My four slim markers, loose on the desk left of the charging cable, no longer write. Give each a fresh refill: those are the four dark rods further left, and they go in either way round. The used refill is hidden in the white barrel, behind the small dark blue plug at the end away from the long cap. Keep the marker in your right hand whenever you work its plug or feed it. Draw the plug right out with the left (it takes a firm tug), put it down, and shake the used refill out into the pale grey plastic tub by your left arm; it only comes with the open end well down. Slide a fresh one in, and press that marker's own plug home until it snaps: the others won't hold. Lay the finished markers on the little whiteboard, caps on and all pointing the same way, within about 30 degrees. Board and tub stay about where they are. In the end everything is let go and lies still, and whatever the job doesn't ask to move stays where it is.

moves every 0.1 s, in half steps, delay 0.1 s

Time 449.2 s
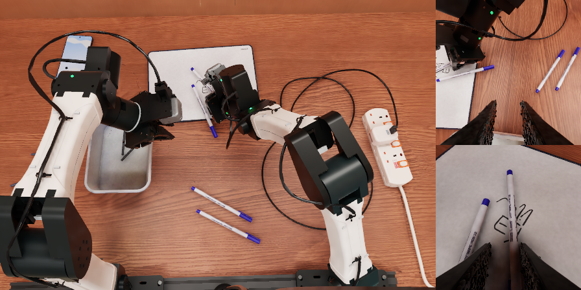C569 R496724368458569559582501557028 L477684326564577505510498400023

R474420494515522509500
R474424496514520508500
R476426497513518510500
R476428497513514510500
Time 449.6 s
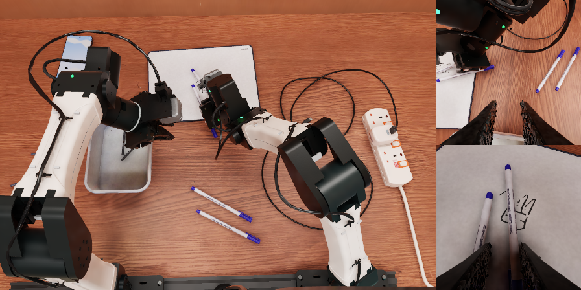C569 R495724365468570563588498547028 L477684326564577505510498400023

R474430496513512510500
R473432495513510510500
R473432498512506512500
R473434498512504512500
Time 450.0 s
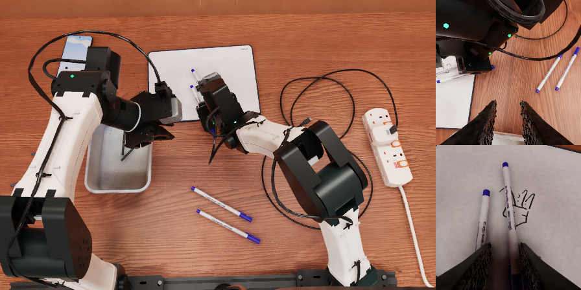C569 R494724363473571565591497541028 L477684326564577505510498400023

R473436495510504511500
R472436497510502511500
R472436500510500511500
R475436504512500512500
